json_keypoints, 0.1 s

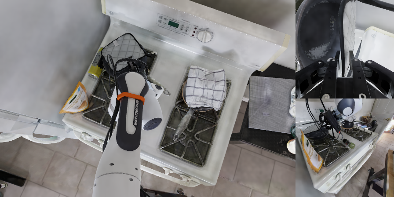R 790 225 133, 79 41 -46, 33 34 88, 21. Camera 451 92 954, 22 4 -97, 19 -98 0
{"arm": {"points": [695.6, 176.1, 188.2, 783.5, 218.3, 115.4, 797.0, 232.4, 151.3]}}

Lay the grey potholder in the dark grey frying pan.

{"arm": {"points": [690.5, 176.9, 179.9, 777.3, 219.1, 105.6, 791.4, 233.6, 141.9]}}
